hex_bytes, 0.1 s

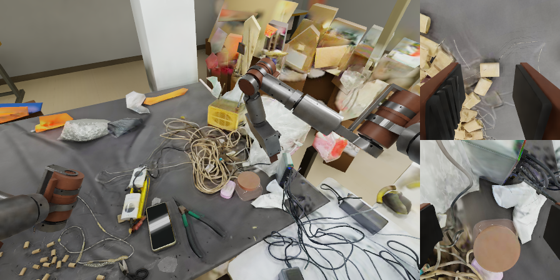R 202 497 521, 37 93 8, 25 -1 -97, 72. L -689 647 256, 0 100 0, 99 0 15, 33. Base. Camera 691, -1 65 76, 100 1 0

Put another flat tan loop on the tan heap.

8008008008008008000138017F28218107F67FC87F800800800
